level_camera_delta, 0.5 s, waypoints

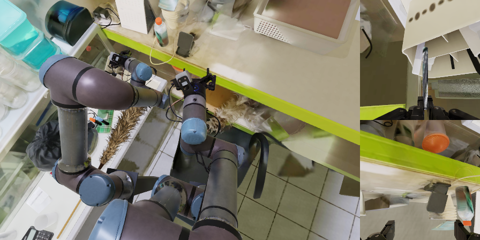R 17 638 404, 5 34 94, -100 0 5, 87. L -431 860 661, -69 36 63, -68 0 -74, 8. Camera 1077, -7 95 29, 100 7 0

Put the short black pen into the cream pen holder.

R500500500500500500501 L500577500500500500492
